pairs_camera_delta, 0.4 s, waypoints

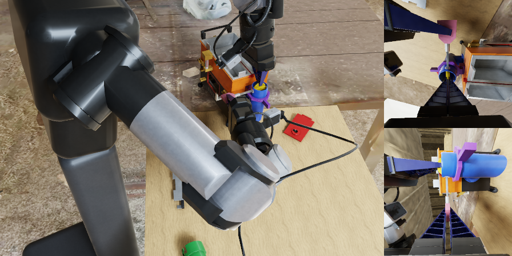R 105 -85 1069, -14 -64 75, 4 76 65, 10. L 194 -130 1084, 11 74 66, -41 -58 71, 3. Camera 895, 0 -69 -73

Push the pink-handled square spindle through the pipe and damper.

R: position x=+3 y=+0 z=+1 rotation rx=-0.1 ry=+0.0 rz=-0.2 grip=-10 | L: position x=+0 y=+0 z=+0 rotation rx=+0.1 ry=+0.0 rz=+0.1 grip=-2
